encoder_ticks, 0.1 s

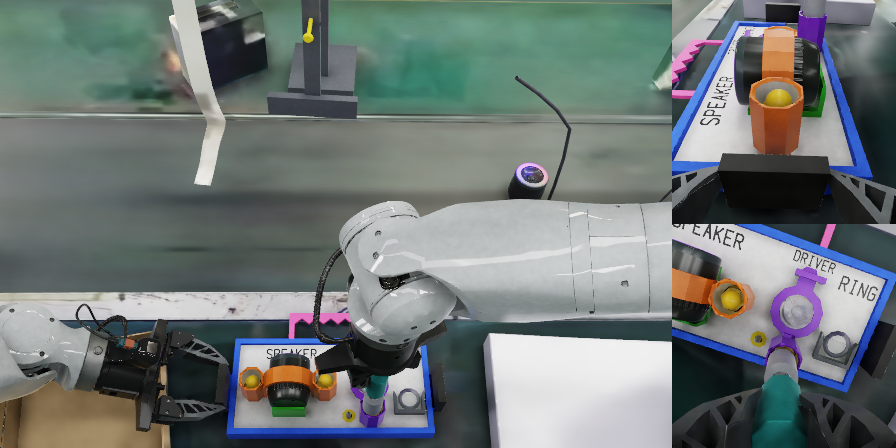R joints 38 -59 -28 -125 -167 27 -66, 269 -48 154, 0 1 -100, 31 -95 -1, 24. L joints 146 30 -96 -102 -65 -36 -39, 304 165 40, 0 -87 -50, -100 0 0, 56. Camera 0 11 855, 58 -1 -81, 0 -100 1
2483,1382,1727,629,151,2350,1299,24,3713,2392,952,886,1306,1637,1601,56

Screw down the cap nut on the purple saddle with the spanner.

2486,1374,1711,626,137,2343,1316,20,3713,2392,952,886,1306,1637,1601,14
